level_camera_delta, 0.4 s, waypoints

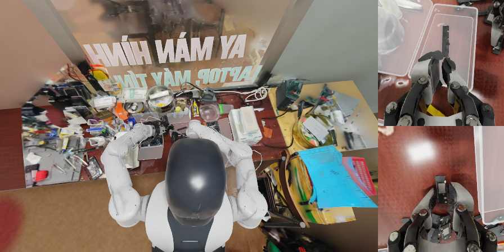R -14 1225 429, -24 97 1, 5 0 100, 18. L -115 1191 516, 84 46 30, 34 0 -94, 0. Camera 1237, 1 91 41, 100 -1 0

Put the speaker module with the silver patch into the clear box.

R500495499500500500489 L499502498499500501500
